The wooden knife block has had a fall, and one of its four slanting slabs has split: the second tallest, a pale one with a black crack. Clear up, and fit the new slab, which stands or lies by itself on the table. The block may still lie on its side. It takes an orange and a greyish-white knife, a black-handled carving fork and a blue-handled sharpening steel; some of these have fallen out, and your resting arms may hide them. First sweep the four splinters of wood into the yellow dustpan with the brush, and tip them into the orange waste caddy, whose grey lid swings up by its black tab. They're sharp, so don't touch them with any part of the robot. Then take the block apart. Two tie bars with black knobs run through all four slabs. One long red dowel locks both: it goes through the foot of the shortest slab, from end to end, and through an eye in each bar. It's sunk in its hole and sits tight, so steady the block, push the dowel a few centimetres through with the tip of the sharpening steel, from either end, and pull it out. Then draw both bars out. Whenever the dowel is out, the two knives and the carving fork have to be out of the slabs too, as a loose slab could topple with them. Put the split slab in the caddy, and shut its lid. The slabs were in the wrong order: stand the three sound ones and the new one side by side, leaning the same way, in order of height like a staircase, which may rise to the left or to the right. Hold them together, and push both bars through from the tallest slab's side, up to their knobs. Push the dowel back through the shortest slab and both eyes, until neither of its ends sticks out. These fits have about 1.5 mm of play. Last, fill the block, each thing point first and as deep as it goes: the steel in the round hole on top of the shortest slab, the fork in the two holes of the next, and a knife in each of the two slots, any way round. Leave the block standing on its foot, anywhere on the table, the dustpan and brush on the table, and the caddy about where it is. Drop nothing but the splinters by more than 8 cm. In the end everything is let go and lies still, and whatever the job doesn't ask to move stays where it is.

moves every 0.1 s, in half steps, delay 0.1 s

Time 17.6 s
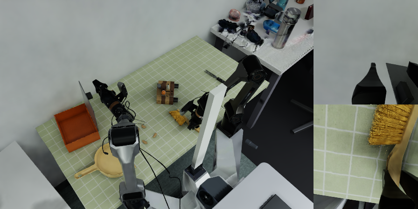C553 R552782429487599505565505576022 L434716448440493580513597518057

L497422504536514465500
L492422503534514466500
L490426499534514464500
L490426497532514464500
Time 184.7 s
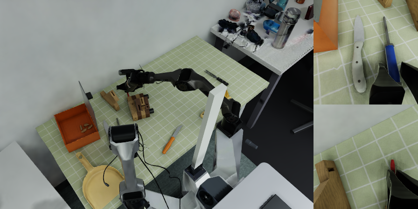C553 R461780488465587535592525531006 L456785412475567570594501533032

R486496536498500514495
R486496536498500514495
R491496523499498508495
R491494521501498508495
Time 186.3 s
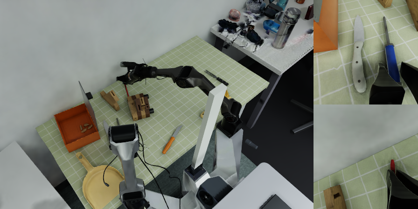C553 R457778501452580536587538532006 L456785412475567570594501533032

R498496500
R498496500
R498496500
hold
R498496500
hold
R500474502 L503494492
R500450502 L504486485
R505428493502494500495 L506482481
R510410483504488498495 L508482479
R510424481502488500495 L506488483
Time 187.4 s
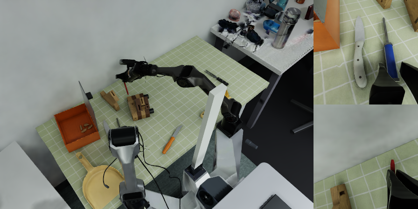C553 R457772501451579536586538535006 L457782410475567570594501533032

R516432468504482498495 L506488485
R523440455503478494495 L506488487
R526438446505472493495 L506488485
R517450456503478496495 L505492489
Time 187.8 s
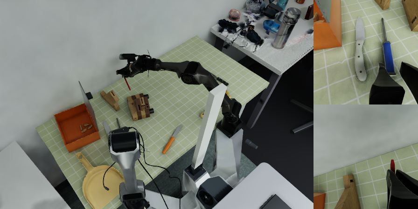C553 R459760498448579533582536544006 L457780408475567570594501533032

R516448452504476498495 L503490490498500498500
R518444445504472498495 L503486492498498496500
R522436435503466496495 L501482490
R520428431505464495495 L491480493495494495500
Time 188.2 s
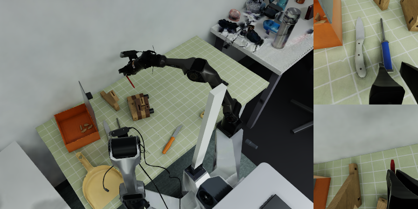C553 R462751492444578528576534556006 L458778406476567570594500533032

R523430427505464495495 L484478500495492493500
R524438431505466495495 L480478504497492490500
R526444428505464495495 L476474505497492490500
R525444426505462493495 L476470505495492491500
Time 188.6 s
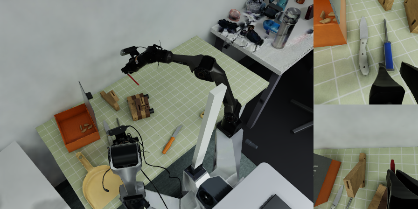C553 R465739484440578520564530571006 L456776405476570567593497537032

R524452431505464493495 L478472505495494493500
R525454426505462493495 L476472501495492493500
R529456422505460493495 L471472497493492491500
R524468433503466496495 L478474499493494493500
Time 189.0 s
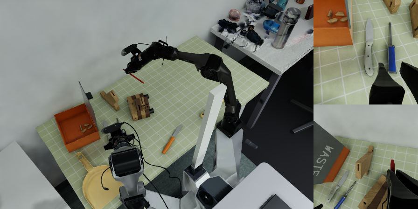C553 R469730475439578511549526583006 L452772405476574563591494542032

R526470428505462495495 L475476497491494495500
R529472420505458493495 L471474493491492493500
R524482435503466494495 L477480495493494495500
R526486430503464496495 L477480493493492495500
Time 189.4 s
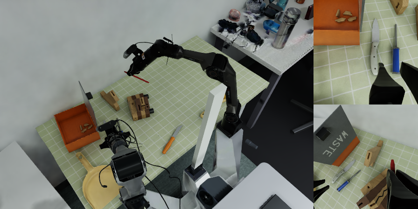C553 R472724466439579502531522593006 L448769403477578558589492546032

R529492422505460495495 L473480491489492495500
R534502411507452493495 L468478488487490495500
R535508403509448493495 L466478486487490495500
R537520403507446493495 L468482484487490494500
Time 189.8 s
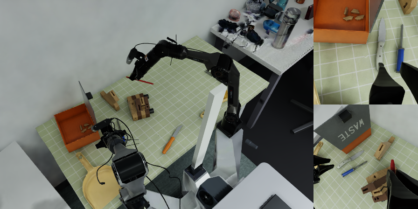C553 R476722457441580492510517598006 L444767401477582552586493550032

R537530405507446493495 L468482482487490494500
R526524432503464496495 L478486489491494495500
R524530435503466496495 L483490490491494495500
R526538430505464495495 L480490488489494495500
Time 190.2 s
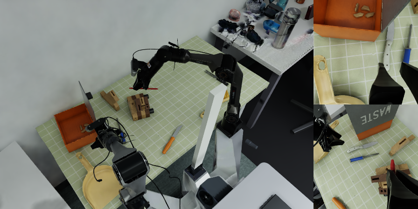C553 R480726446447583481486513598006 L440765398477586546583493555032

R525534439506466497495 L481492490490496497500
R523542437504466500495 L480494488490494497500
R522546435504466500495 L480498488489494495500
R519546439504468500495 L480500488489494493500
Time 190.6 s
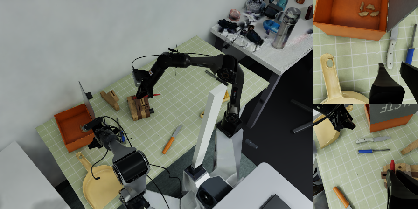C553 R484733437453585475468510594006 L437763396477588541582495557032

R521552437504466500495 L480500488489494493500
R521558437504466500495 L482500486487494494500
R521562437504466498495 L482498486487494495500
R521566439506468497495 L482498486487494495500
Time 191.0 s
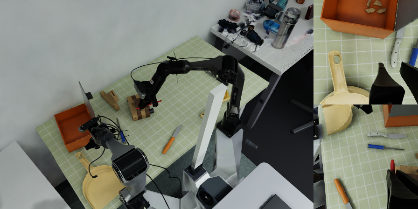C553 R487741429458586469451507587006 L434762394478591536580495560032

R521572439505468495495 L480498486489494495500
R523578439503468496495 L480500484489492493500
R518558453502476496495 L487500490491494495500
R519558455502476496495 L487500490491496495500
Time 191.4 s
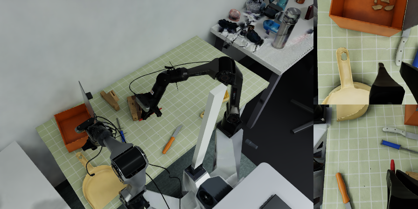C553 R489751421465587466436505577006 L432762391479593530577497563032

R518564451502476496495 L486500488491496495500
R521576445503472496495 L482500486489494495500
R520564453502478496495 L487500490491496495500
R521564455503478496495 L487500490489496495500
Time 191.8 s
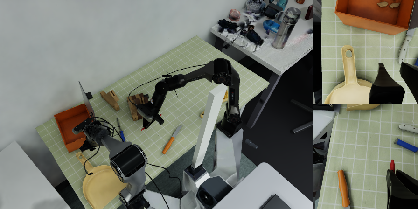C553 R491762414472589463425503566006 L430761389481595526576498565032

R521564455503476496495 L486500488489494495500
R520568453503476496495 L486500486489494495500
R521562457502478496495 L486500488491494495500
R518554468500486496495 L486500488491494495500
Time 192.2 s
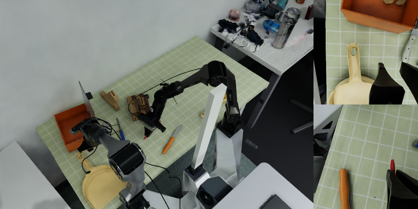C553 R493771409477590463417502556006 L428761387482596521574499567032

R513546478500492496495 L486500488491494495500
R512540484 L486500488491494495500
R512534486 L489500489491494495500
R513530488 L491500491494496497500
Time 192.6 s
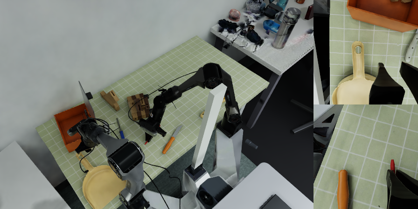C553 R493777407478590462415501553006 L427761385484597518573500569032

R513522488 L493502493496496497500
R513520488497498494495 L491500491494496497500
R513520488497498494495 L489500489492496497500
R513524488 L486498488491494495500
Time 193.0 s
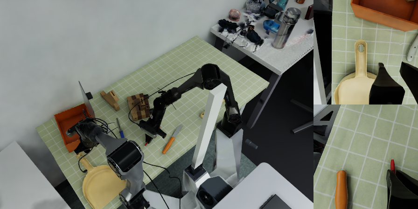C553 R493779407478590462415501553006 L426760384484598515571500570032

R511522491 L486500486491494495500
R511518491 L491500489493494495500
R513512490 L495502495496496497500
R513510490 L496502498
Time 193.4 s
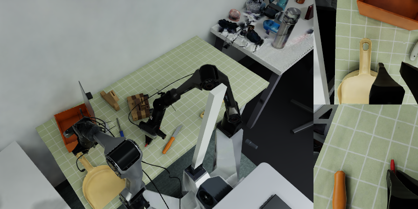C553 R493781407478590462415501552006 L425760382486598512570501572032

R515508490 L496502498
R513508490 L496502498
R513508490
R513508490
R513508490
R513508490
R513508490
